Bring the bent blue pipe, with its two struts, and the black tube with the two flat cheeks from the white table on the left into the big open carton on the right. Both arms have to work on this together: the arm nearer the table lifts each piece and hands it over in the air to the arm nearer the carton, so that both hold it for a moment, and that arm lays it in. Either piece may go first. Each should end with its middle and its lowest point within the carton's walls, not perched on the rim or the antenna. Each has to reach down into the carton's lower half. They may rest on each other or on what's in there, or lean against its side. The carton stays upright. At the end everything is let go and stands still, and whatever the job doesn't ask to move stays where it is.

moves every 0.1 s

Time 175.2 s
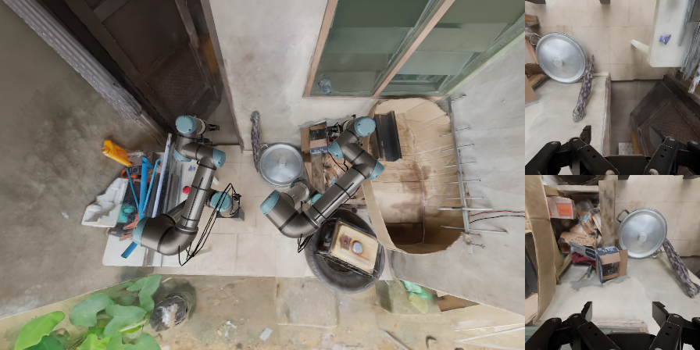C572 R605728394503587550400502503088 L423730400501587550400499503088

L496501498500500500464
L492503495499500499464
L481506488498500499464
L471510481496499498490
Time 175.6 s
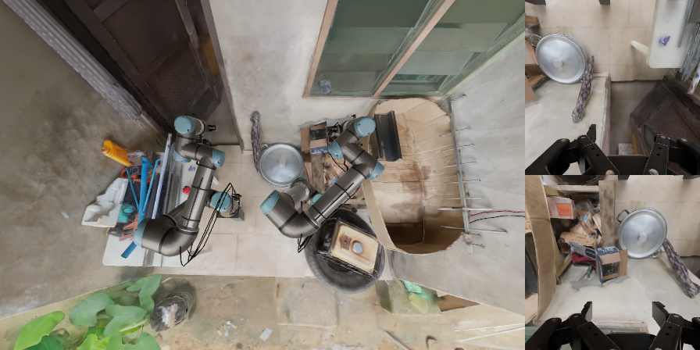C572 R605728394503587550400502503088 L422730399501587549400500503074

L454515471494499497478
L441519463492499496492
L428523454491499495500
L420526449490499495500
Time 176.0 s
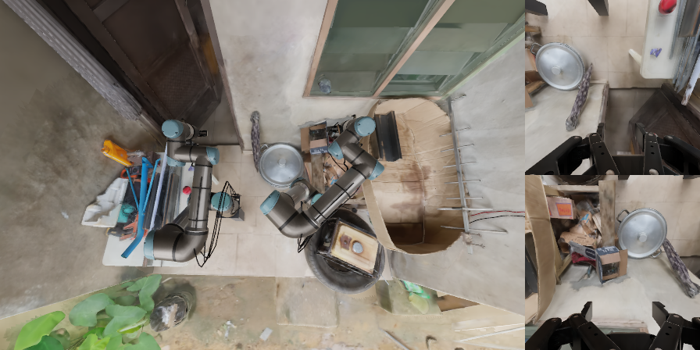C572 R605728394503587550400502503088 L408735391503590544400503502052

L414528445490498494500
L412529443489498494500
L410529442489498493500
L409528441489498493500
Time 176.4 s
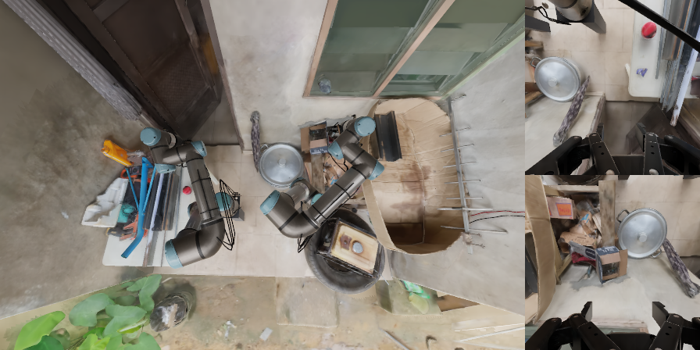C572 R605728394503587550400502503088 L387742378507593535400507500052

L409529441489498493500
L408529441489498493500
L409530440490499494500
L409531440490499494500
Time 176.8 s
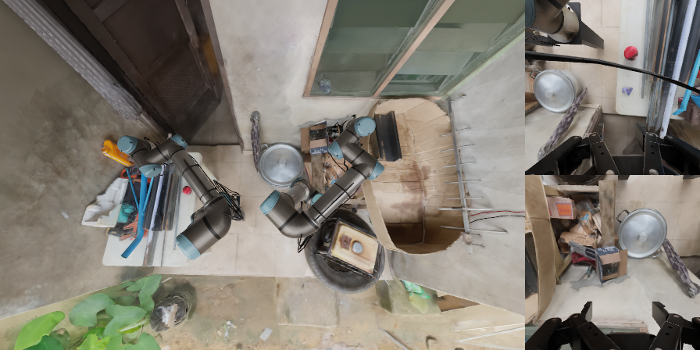C572 R605728394503587550400502503088 L365749364511596526401512498052

L410534440491499494500
L411536440491499495500
L412539440492499495500
L412541440492499496500
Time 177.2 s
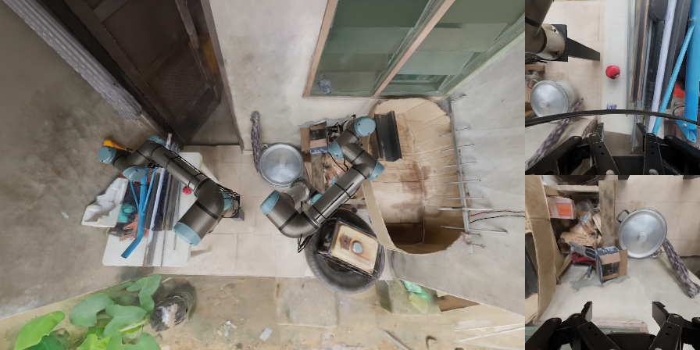C572 R605728394503587550400502503088 L346756352515597520401516496052

L414544440493499496500
L415547440493499496500
L416550441494499497500
L417552441495499497500
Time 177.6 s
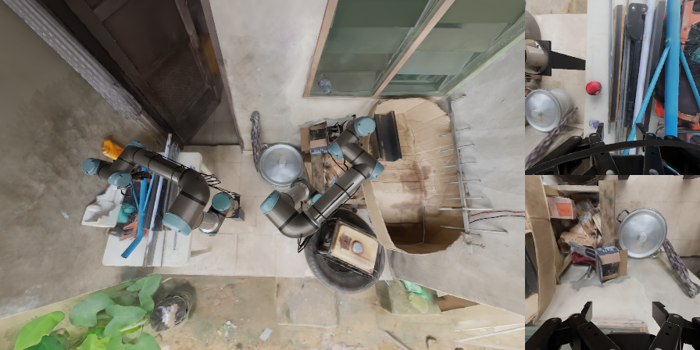C572 R605728394503587550400502503088 L323768337518597514402519494052

L419555441496499498500
L420558442497499498500
L425558444
L428558446
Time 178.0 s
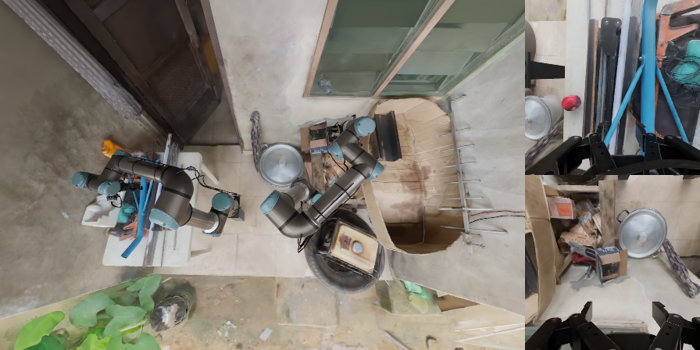C572 R605728394503587550400502503088 L304781323520597511402521493052

L438553452
L446547458
L459537468
L469528476
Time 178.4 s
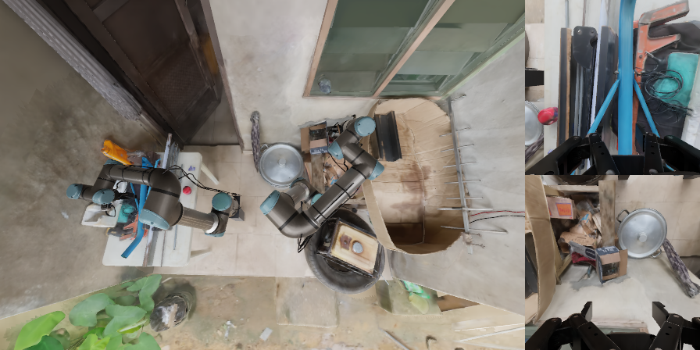C572 R605728394503587550400502503088 L291792314520597511403521492052

L480518485
L488511491
L494506495
L497503498
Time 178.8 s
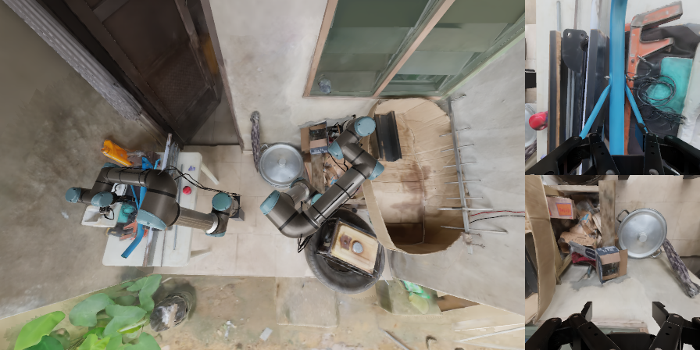C572 R605728394503587550400502503088 L287796310520597511403521492052

L499501499
hold
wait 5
L502503501
L503507501
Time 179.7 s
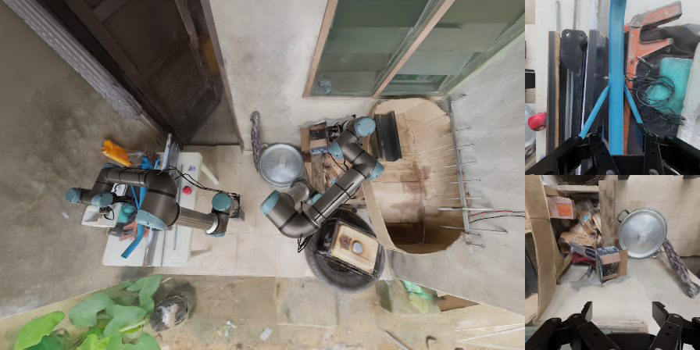C572 R605728394503587550400502503088 L286797310520597511403521492052

L505518502
L507528503
L510542504
L513553505500501500500
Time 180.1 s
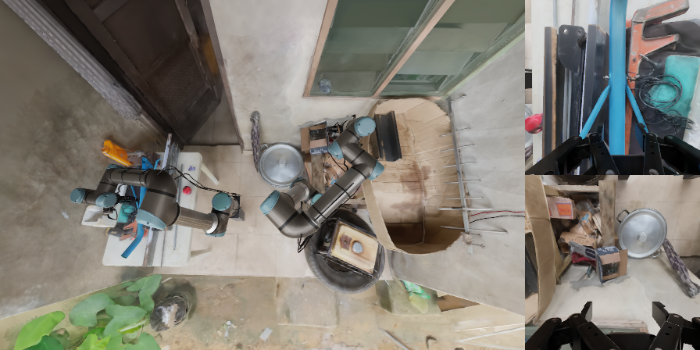C572 R605728394503587550400502503088 L288802310520597511402521492052

L513556505
L513555505
L510545504
L508536503
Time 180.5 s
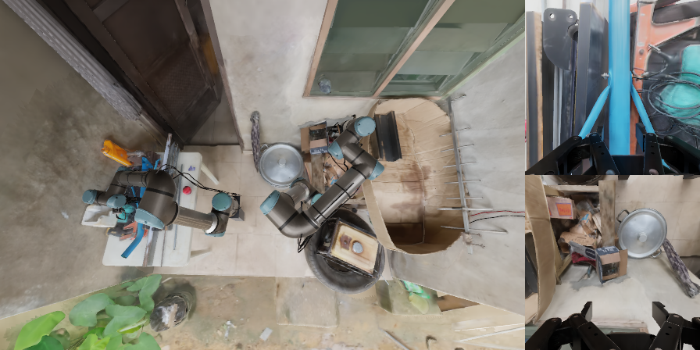C572 R605728394503587550400502503088 L291815311520597510402521493052

L505524502
L503515501
L502509501
L501505501
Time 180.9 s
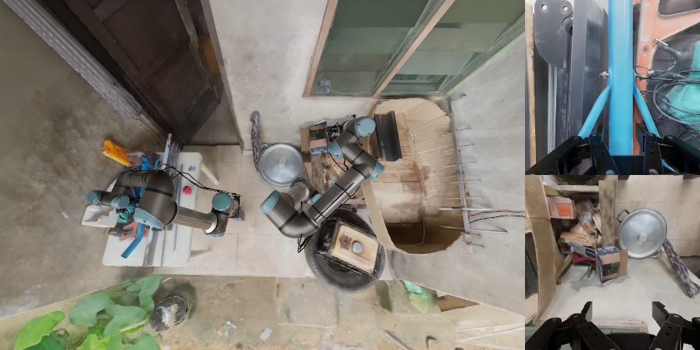C572 R605728394503587550400502503088 L292819312520597510402521493052

L500503500
hold
hold
hold
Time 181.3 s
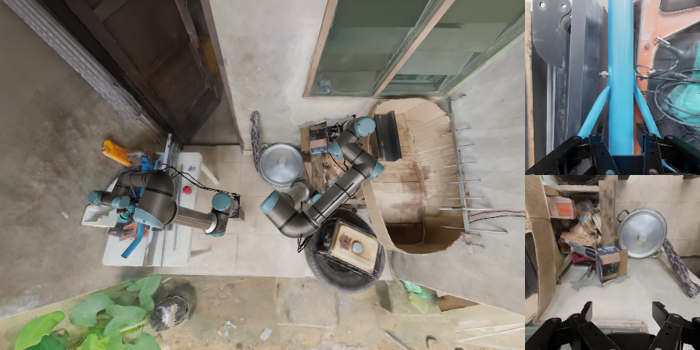C572 R605728394503587550400502503088 L292820312520597510402521493052

hold
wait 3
R500500500500500500470 L500500500501500500460
R500500500500500500470 L500500500501500500460
R500500500500500500470 L500500501500500500460
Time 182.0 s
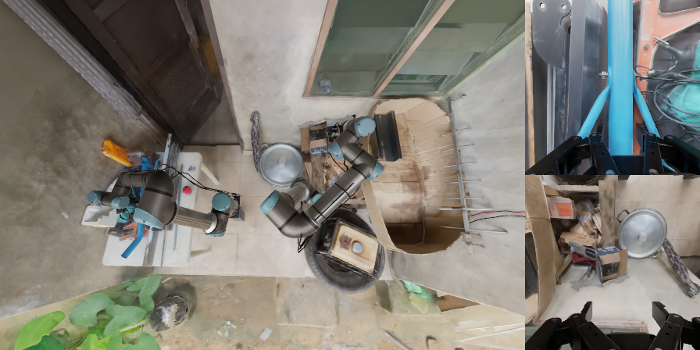C572 R605728394503587550400502503088 L292819312520597511402521493052

hold
R500500500500500500477 L500500501500500500461
R500500500500500500492 L500500500500500500464
L500495499500500500464
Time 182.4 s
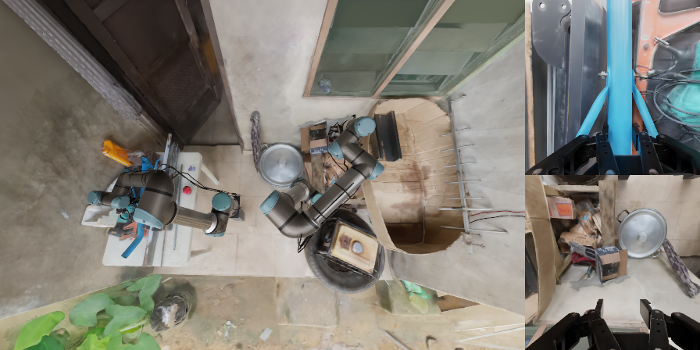C572 R605728394503587550400502503058 L292819312520597511402521493036

L500490498500500500464
L500476497503499502490
L499462496507499504490
L497442495514497509490
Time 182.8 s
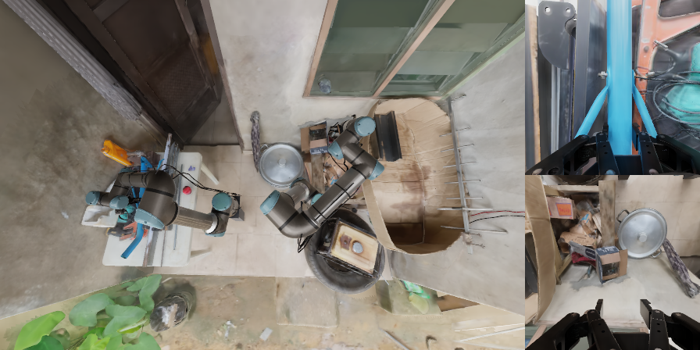C572 R605728394503587550400502503058 L292815311519597513402520493037

L497426494521495513490
L496414494527494516490
L496406494531493518490
L496402494533493519490
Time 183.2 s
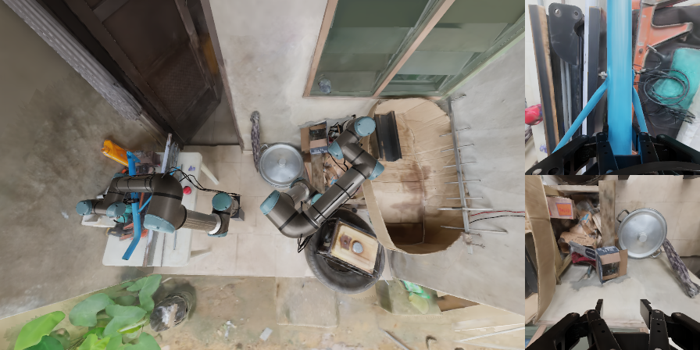C572 R605728394503587550400502503058 L291797310507594533401511492037

L496399494534493520490
L497397494533493520490
L498396493533493520490
L506394494527493517490
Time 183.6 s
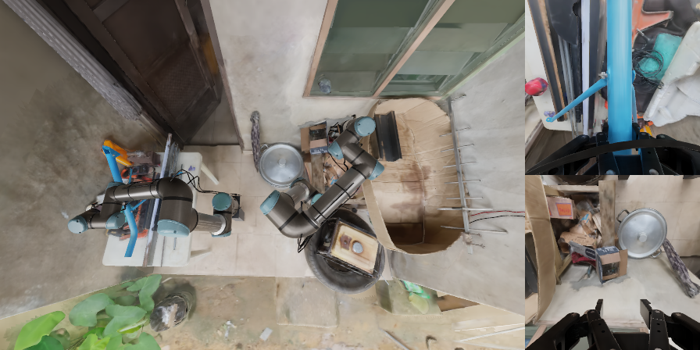C572 R605728394503587550400502503058 L290773309491581558401498487037

L514392495521494514490
L525391496514495511490
L533389497508496508490
L541390501504497506490
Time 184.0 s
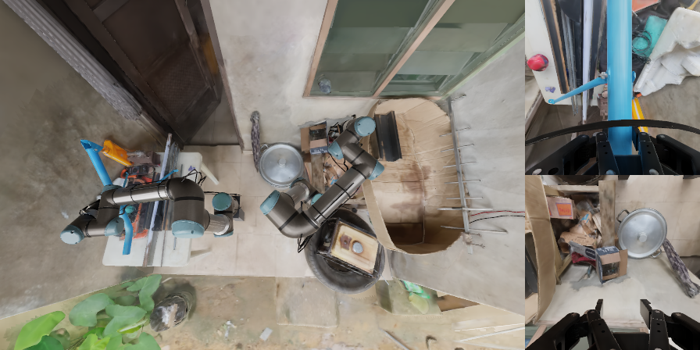C572 R605728394503587550400502503058 L295748308481571568402491482037

L548392505502498505490
L556398514501500504490
L562403522500502504490
L570415536500505503490
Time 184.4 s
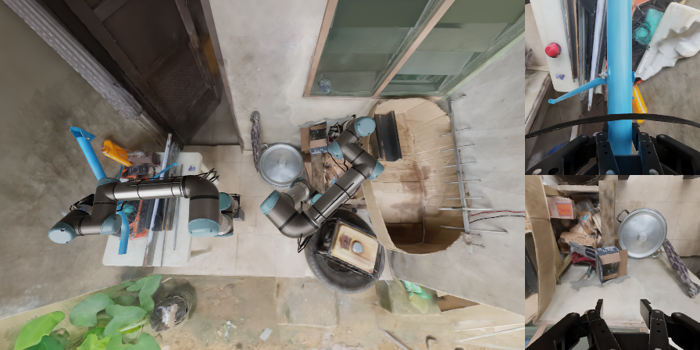C572 R605728394503587550400502503058 L307724311478570568403488481037

L576425546500507503490
L580443557500510503490
L583457565500512502490
L584474572500514502490
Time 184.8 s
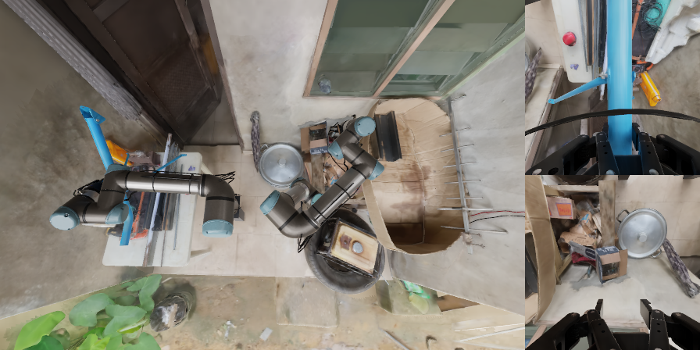C572 R605728394503587550400502503058 L325708324482570570402486488037

L584488576500516501490
L583498579501517501490
L582505581501517501490
L583509581501518501490
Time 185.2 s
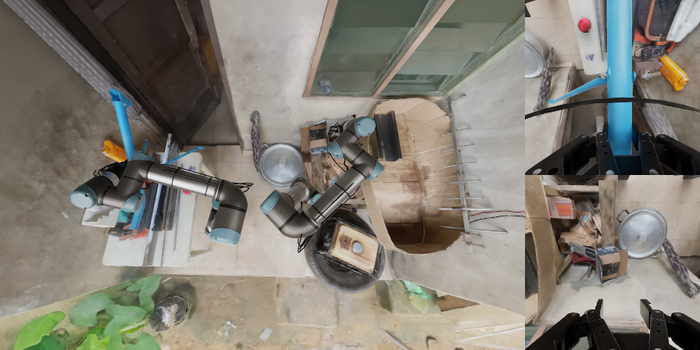C572 R605728394503587550400502503058 L345707343491569571401485502037

L584512580500518500490
L586513578500518500490
L588514575500518500490
L590514572501518500490
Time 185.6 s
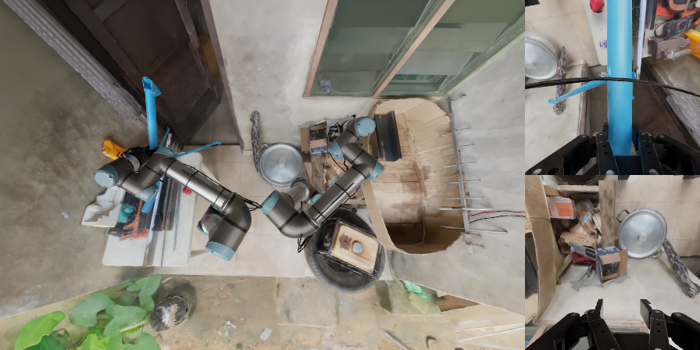C572 R605728394503587550400502503058 L366710362502570572402486517037

L592515569501518501490
L595515565501518501490
L597516562501518501490
R496499499499502501500 L599516558501518500490
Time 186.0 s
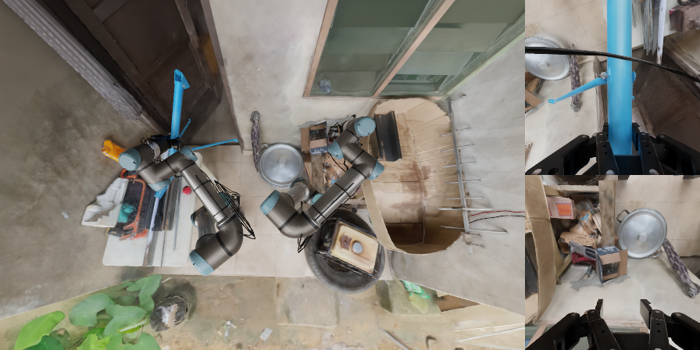C572 R605728394503587550400502503058 L385714376511570571406485529036

R491498498498503502500 L601516555501518500490
R479494495495508504500 L604516550501518500490
R468491492492513506500 L605517547501518500490
R450486488487520509500 L608517542501518500490
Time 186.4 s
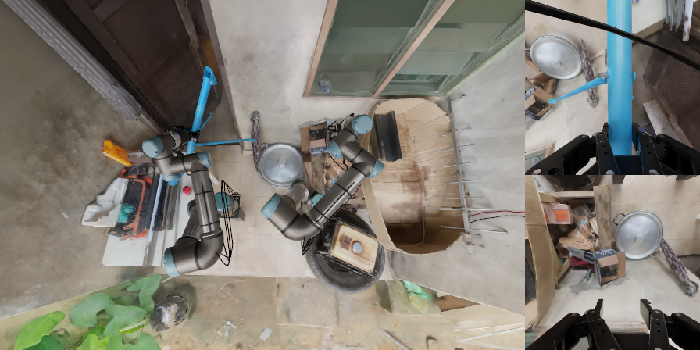C572 R600727393503589546400499509058 L413719391523570568412485545036

R436482484484526511500 L609517538501518500490
R421477481480532513500 L611517534501518500490
R411474478478536515500 L612517530501518500490
R404472476476538516500 L613518526501518500490
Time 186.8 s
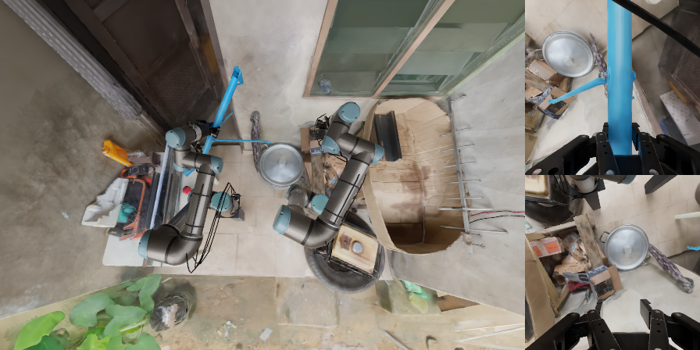C572 R583722389502595531406491534058 L439723400533570564420485558036

R400471474475539516500 L613518522501518499490
R398471475474540516500 L614519518500518499490
R396471475474541516500 L615519515500517499490
R395472484474540516500 L615519512500517500490
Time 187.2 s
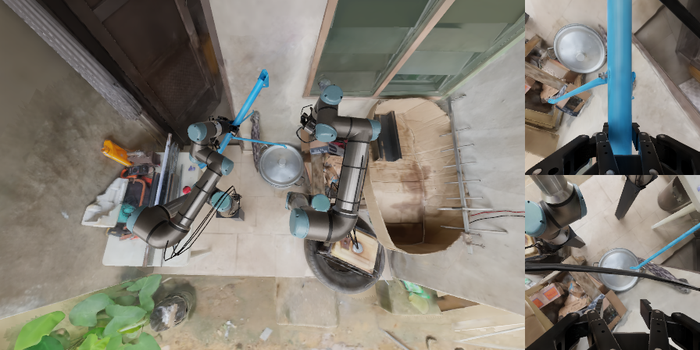C572 R558715384495599511424489564058 L466728405542569558429485569036

R393473493475540516500 L615519510500517500490
R397478513477536515500 L612519508501516500490
R402482531480532513500 L609519507501516500490
R416490550484524510500 L597516506501514499490
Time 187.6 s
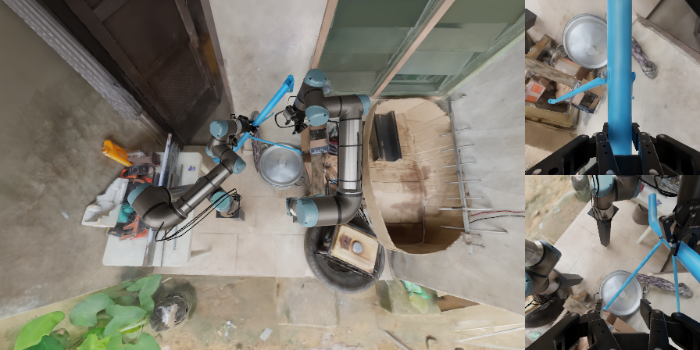C572 R534709386483598496449495586058 L493733407550570552439485578036

R428495563488518508500 L586513505501512499490
R446500566492511505500 L566509504501509499490
R459503564495507503500 L549506503500507499490
R472504551497504501500 L531502502500504500490
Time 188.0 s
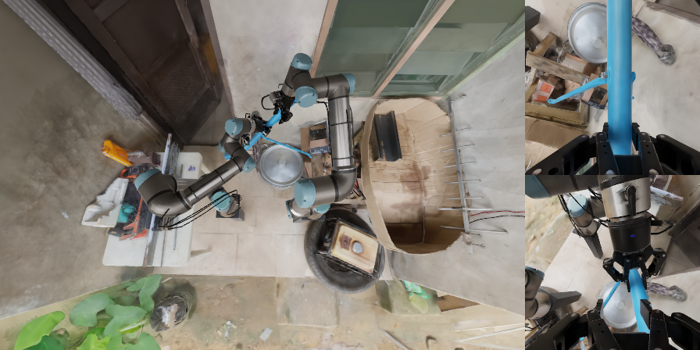C572 R520709401477597490459500591058 L510736408554569547446485583036

R481504540 L518500502
R489503526 L510498501
R493502515 L505498501
R497501508 L503497501
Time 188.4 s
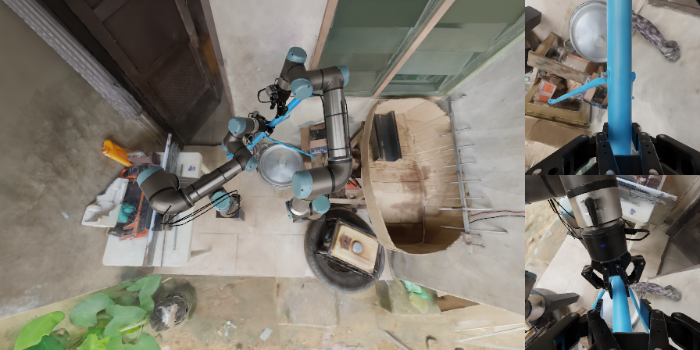C572 R516709408477597489461501592058 L513737408555570546448485584036

R498500504 L501498501
R499500502 L501497501
L500498501
hold
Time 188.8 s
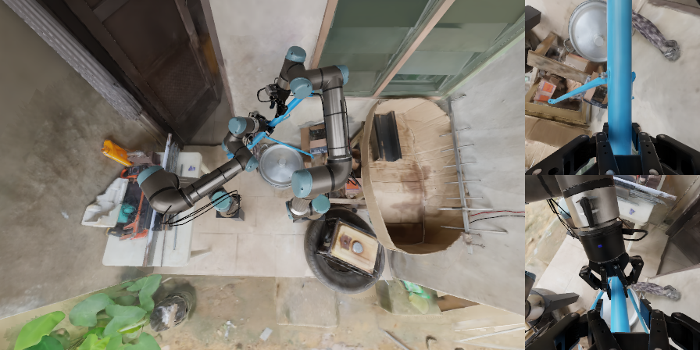C572 R516710409477597489461501592058 L514736409555570546448485584036

hold
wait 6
R501504500
R502507500
R504517501
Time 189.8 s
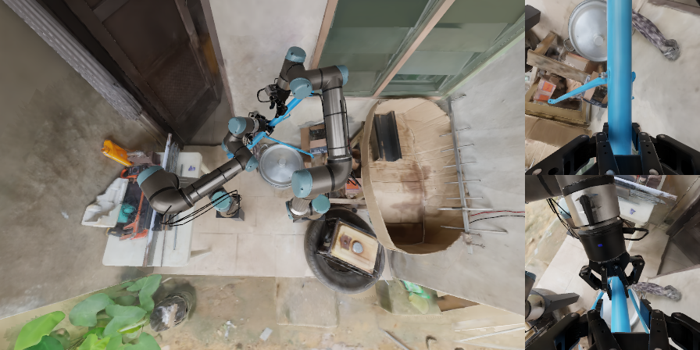C572 R516710409477597489461501592058 L514736409555569547448485584036

R507525503500500501500
R510538504499501501500
R512548505
R512551504
